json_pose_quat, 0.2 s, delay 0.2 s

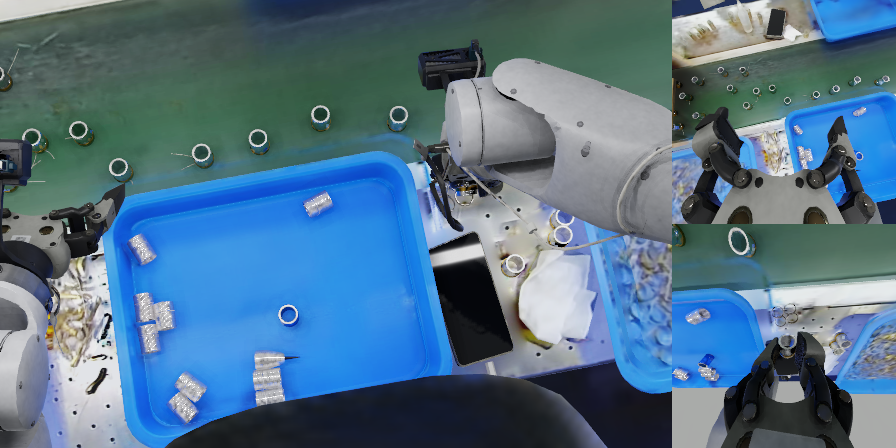R 446 -189 90, 10 0 -100, 0 -100 0, 23. L 452 244 223, 80 -11 -59, -15 -99 -1, 121. Camera 185 -2 1039, 23 -3 -97, -13 -99 0
{"right": {"position": [0.446, -0.189, 0.090], "rotation": [0.002, 0.999, 0.001, 0.048], "gripper": 0.023}, "left": {"position": [0.452, 0.244, 0.223], "rotation": [0.029, 0.890, -0.069, 0.450], "gripper": 0.121}}

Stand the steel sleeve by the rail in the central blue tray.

{"right": {"position": [0.434, -0.145, 0.089], "rotation": [-0.007, 0.982, 0.042, 0.185], "gripper": 0.000}}
